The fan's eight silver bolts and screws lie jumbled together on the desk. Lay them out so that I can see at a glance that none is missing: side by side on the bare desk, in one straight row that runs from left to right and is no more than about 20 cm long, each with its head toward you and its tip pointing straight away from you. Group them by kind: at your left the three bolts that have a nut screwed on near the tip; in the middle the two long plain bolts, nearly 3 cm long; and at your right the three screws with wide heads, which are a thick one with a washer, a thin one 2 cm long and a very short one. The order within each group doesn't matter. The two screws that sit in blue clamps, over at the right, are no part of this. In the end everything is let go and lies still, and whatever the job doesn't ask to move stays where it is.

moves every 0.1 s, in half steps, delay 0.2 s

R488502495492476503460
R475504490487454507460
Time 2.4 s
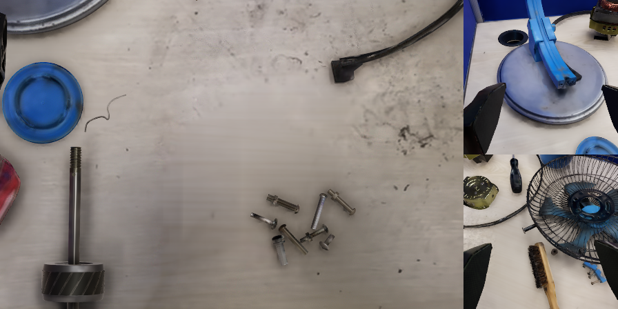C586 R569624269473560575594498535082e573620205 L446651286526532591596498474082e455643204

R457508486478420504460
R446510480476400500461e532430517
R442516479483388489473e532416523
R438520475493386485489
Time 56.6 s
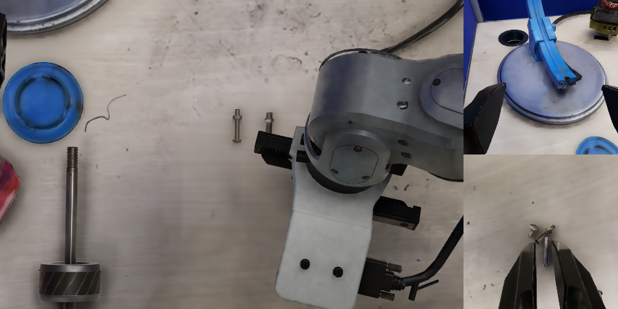C586 R511669248491592463403500525011e554608249 L446651286525532591596498474082e455643204

R499498512
R499498512
R499496512
R499496510
R499496508
R498498504
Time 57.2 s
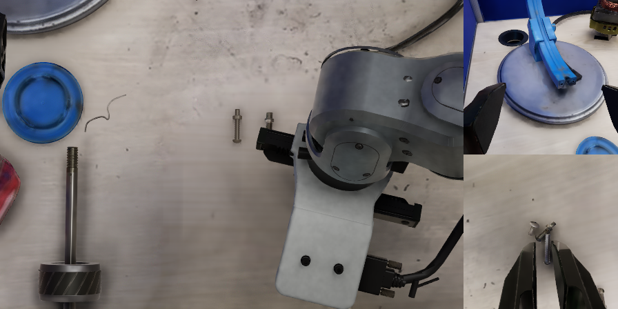C586 R511669249490593463404500526011e554608249 L446651286525532591596498474082e455643204

hold
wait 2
R498504502
R496508504500502498500
R496514502
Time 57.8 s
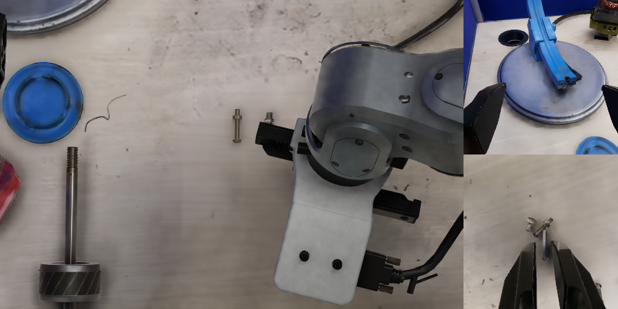C586 R511669249490593464404500527011e554608249 L446651286525532591597498474082e455643204

R498516498
R502518498
R504516496
R504512496500498500488
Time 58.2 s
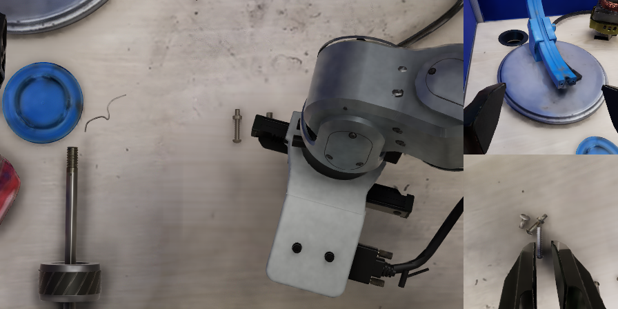C586 R510671250489593464404500529011e553609249 L446651286525532591597498474082e455643204

R503508494500498500488
R503506494
R503506494
R503506494
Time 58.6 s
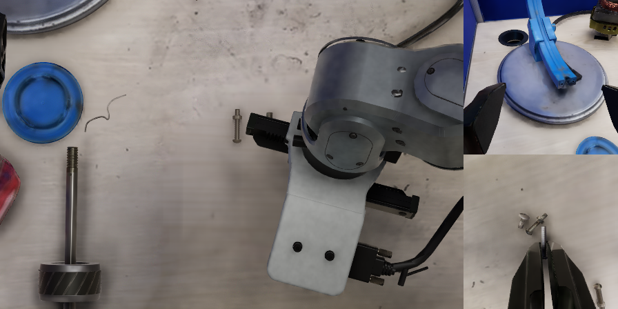C586 R510672251489593464404500528003e553609249 L446651286525532591597498474082e455643204

R503498494
R503490494
R503480494
R500472496
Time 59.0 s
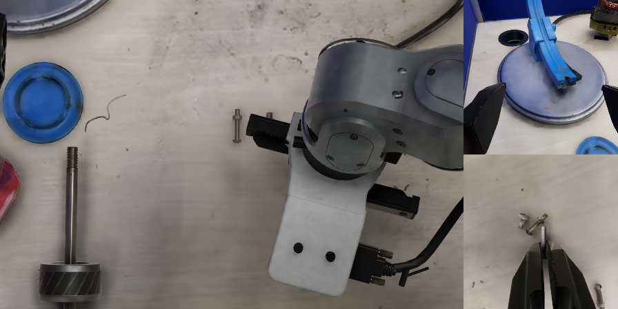C586 R510672250489593465404499528003e553609249 L446651286525532591597498474082e455643204

R496476498
R496484500
R498492500
R498494502
